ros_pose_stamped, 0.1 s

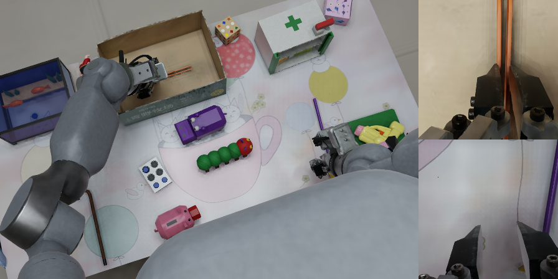R 216 -286 84, 25 3 -97, 13 -99 0, 28. L 570 39 19, 27 -34 -90, -96 -3 -28, 8. Camera 99 33 1221, 21 -7 -97, -31 -95 0
right_pose: {position: {x: 0.2156, y: -0.2856, z: 0.0838}, orientation: {x: -0.989, y: -0.066, z: -0.129, w: 0.007}}
right_gripper: {position: 0.0279}
left_pose: {position: {x: 0.5695, y: 0.0388, z: 0.0194}, orientation: {x: 0.680, y: -0.698, z: 0.224, w: 0.022}}
left_gripper: {position: 0.0085}

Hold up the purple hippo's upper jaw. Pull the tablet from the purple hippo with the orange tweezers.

right_pose: {position: {x: 0.1962, y: -0.3157, z: 0.0738}, orientation: {x: -0.992, y: -0.011, z: -0.123, w: -0.005}}
right_gripper: {position: 0.0272}
left_pose: {position: {x: 0.5728, y: 0.0383, z: 0.0245}, orientation: {x: 0.680, y: -0.696, z: 0.229, w: 0.022}}
left_gripper: {position: 0.0304}
